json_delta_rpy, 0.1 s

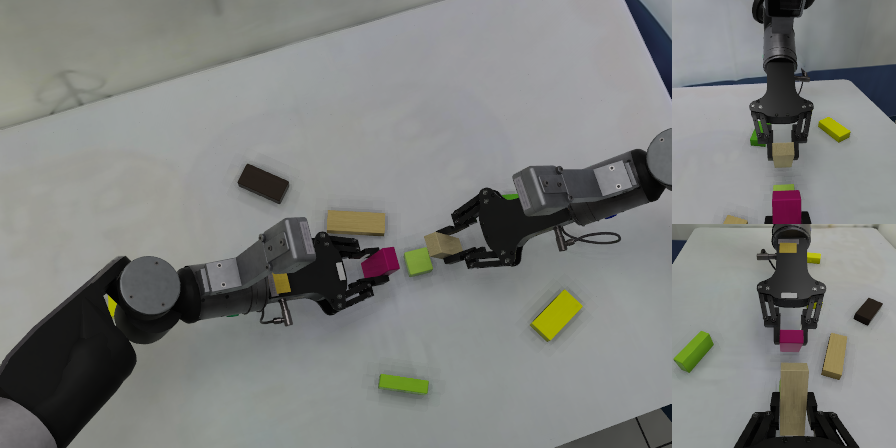R 340 -167 59, 9 86 -50, 100 -10 0, 24. L 348 -71 52, -9 -90 -42, -99 10 0, 26. Camera 164 38 980, 25 -9 -96, -34 -94 0

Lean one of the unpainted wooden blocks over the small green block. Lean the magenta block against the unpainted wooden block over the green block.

{"right": {"position": {"x": -0.3, "y": 2.8, "z": -2.4}, "grip": 0.18}, "left": {"position": {"x": -0.9, "y": -6.7, "z": -2.4}, "rotation": {"roll": -0.4, "pitch": 0.1, "yaw": 0.4}, "grip": 0.21}}
